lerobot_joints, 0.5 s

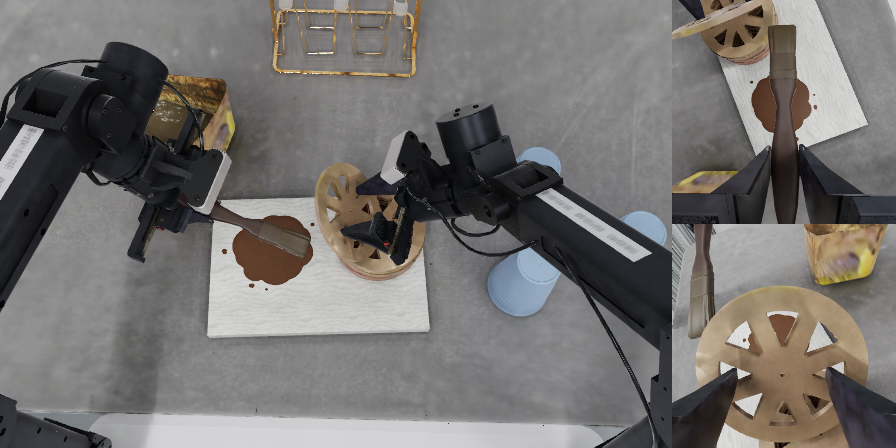R joints 26 98 64 -17 -44 -25, 316 -12 136, 7 81 -58, 93 -26 -25, 65. L joints -15 92 88 -77 21 94, 291 162 194, 3 -38 -93, -93 32 -16, 20. Camera 3 2 856, 38 2 -93, 2 -100 -1
{"right_j1.pos": 26.3, "right_j2.pos": 97.8, "right_j3.pos": 63.5, "right_j4.pos": -17.5, "right_j5.pos": -43.7, "right_j6.pos": -25.2, "right_grip.pos": 74, "left_j1.pos": -14.8, "left_j2.pos": 92.2, "left_j3.pos": 87.8, "left_j4.pos": -76.8, "left_j5.pos": 20.8, "left_j6.pos": 94.4, "left_grip.pos": 23}

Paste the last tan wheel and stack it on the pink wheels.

{"right_j1.pos": 29.7, "right_j2.pos": 104.8, "right_j3.pos": 80.7, "right_j4.pos": -45.5, "right_j5.pos": -28.2, "right_j6.pos": -37.8, "right_grip.pos": 59, "left_j1.pos": -21.7, "left_j2.pos": 97.1, "left_j3.pos": 97.5, "left_j4.pos": -77.4, "left_j5.pos": -7.4, "left_j6.pos": 97.8, "left_grip.pos": 0}
